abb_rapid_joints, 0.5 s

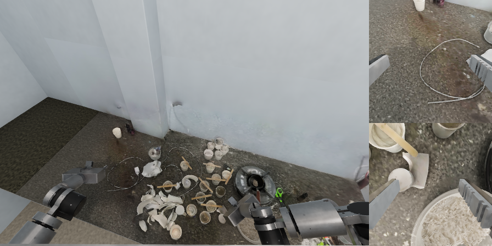R joints 132 -74 -20 84 18 -58 -113, 339 -233 110, 32 7 -95, 56 -82 13, 57. L joints -79 -90 105 -98 23 43 -25, 501 445 216, 74 4 -67, 3 -100 -2, 77. Torso joints 198. Base. Camera 81 -1 956, 71 0 -71, 0 -100 0
T_ROB_R: MoveAbsJ [132.2,-73.5,-19.9,84.1,18.3,-58.2,-113.5], vmax, fine, tool0;
T_ROB_R: g_MoveTo 57.1;
T_ROB_L: MoveAbsJ [-78.7,-90.4,105.2,-98.5,22.8,42.7,-25.1], vmax, fine, tool0;
T_ROB_L: g_MoveTo 77.5;
Set_torso [197.9];
Set_base [0.0,0.0,0.0];

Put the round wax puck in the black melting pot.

T_ROB_R: MoveAbsJ [130.9,-76.4,-22.0,81.6,17.4,-58.8,-113.3], vmax, fine, tool0;
T_ROB_R: g_MoveTo 56.6;
Set_base [-0.2,0.1,0.0];
